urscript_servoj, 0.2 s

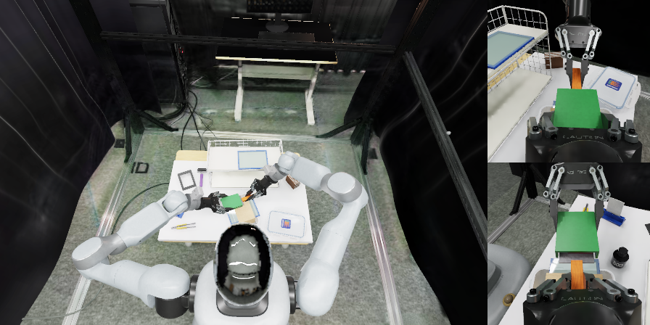R joints 43 63 -104 71 68 15 -60, 485 -15 178, -25 64 -73, 93 37 0, 18. L joints 9 -26 38 -109 -54 23 27, 456 61 191, 29 -76 -58, -93 -37 1, 68. Camera -140 5 1406, 57 0 -82, 1 -100 1
servoj([0.7509, 1.1045, -1.8173, 1.2354, 1.1918, 0.2653, -1.0447]) # right
rq_move(209) # right
servoj([0.1652, -0.4457, 0.6588, -1.9057, -0.9379, 0.3994, 0.4714]) # left
rq_move(84) # left

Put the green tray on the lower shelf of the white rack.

rq_move(247) # right
servoj([0.1283, -0.4047, 0.6256, -1.9436, -0.9780, 0.4379, 0.4976]) # left
rq_move(119) # left
